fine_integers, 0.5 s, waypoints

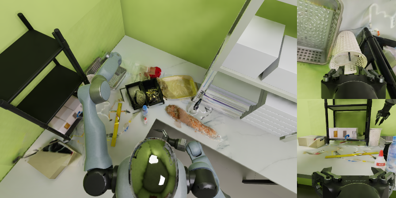R 266 -13 70, 29 93 -20, 95 -30 0, 103. L 657 412 188, 4 64 -77, -99 15 8, 32. Camera -4 18 1211, 44 -1 -90, 1 -100 1
26635,-1255,7008,-16013,-11759,-13013,10320,65703,41205,18758,-16560,19839,6810,3192

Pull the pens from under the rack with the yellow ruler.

26632,-1259,7015,-15998,-11763,-13005,10320,56013,33387,15788,-12193,24769,5214,4260
